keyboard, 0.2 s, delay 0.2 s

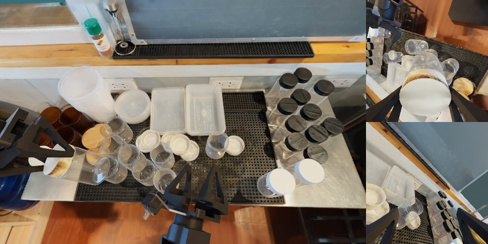R 20 398 85, 26 0 97, 66 -73 -18, 81. L -243 312 90, 54 84 -10, -83 50 -24, 59. Camera 576, -4 89 45, 100 4 0

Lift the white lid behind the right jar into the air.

R> d6 f2 w4 k2 q1 j1 L> a17 f3 s1 e1 j3 x13
